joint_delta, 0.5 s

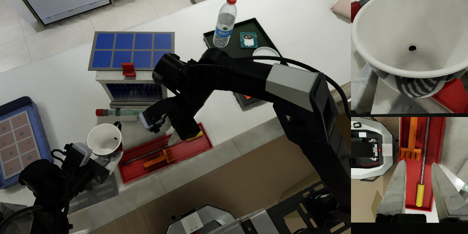R joints 34 138 -123 61 23 -55, 344 -9 148, -8 46 -89, 100 4 -7, 28. L joints -9 126 -32 -64 -43 24, 394 160 113, 51 -77 -39, -83 -55 1, 83. Camera 174 48 717, 34 -16 -93, -42 -91 0

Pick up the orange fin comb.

R563539535446410566499 L571606450445456497477
